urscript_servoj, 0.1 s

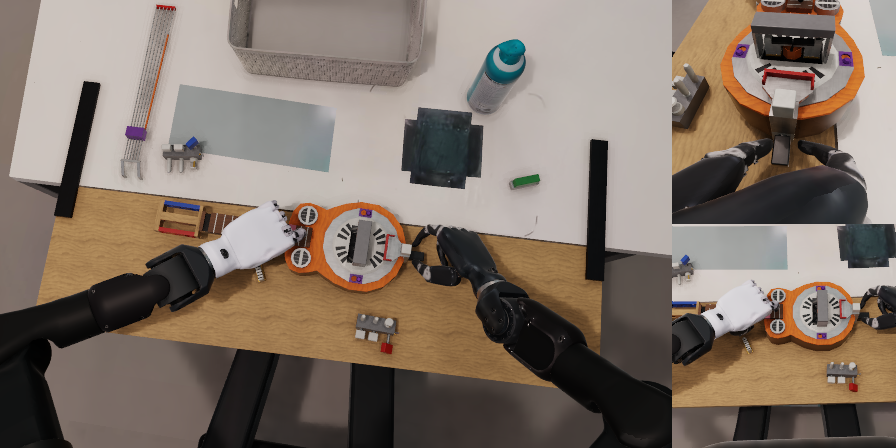R joints -74 -51 112 6 49 2 -24, 470 -148 34, -10 73 -68, 99 12 -2, 23, tips -16 96 167, -16 143 177, -33 104 137, -39 104 115, -53 104 115. L joints -54 43 -70 -8 36 8 -11, 448 78 63, -7 -24 -97, 48 -86 18, 56, tips 41 98 150, 42 175 145, 50 116 106, 63 116 91, 86 113 82. Camera 297 -33 1038, 20 3 -98, 14 -99 0
servoj([-1.2850, -0.8891, 1.9563, 0.1104, 0.8567, 0.0339, -0.4254]) # right
rq_move(167) # right
set_thumb([-0.016, 0.096, 0.167]) # right
set_index([-0.016, 0.143, 0.177]) # right
set_middle([-0.033, 0.104, 0.137]) # right
set_ring([-0.039, 0.104, 0.115]) # right
set_little([-0.053, 0.104, 0.115]) # right
servoj([-0.9447, 0.7453, -1.2160, -0.1361, 0.6228, 0.1419, -0.1874]) # left
rq_move(16) # left
set_thumb([0.041, 0.098, 0.150]) # left
set_index([0.042, 0.175, 0.145]) # left
set_middle([0.050, 0.116, 0.106]) # left
set_ring([0.063, 0.116, 0.091]) # left
set_little([0.086, 0.113, 0.082]) # left

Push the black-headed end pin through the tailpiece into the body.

servoj([-1.2890, -0.9179, 1.9629, 0.1114, 0.8503, 0.0206, -0.4099]) # right
rq_move(145) # right
servoj([-0.9266, 0.7442, -1.2480, -0.1230, 0.6199, 0.1340, -0.2171]) # left
rq_move(0) # left
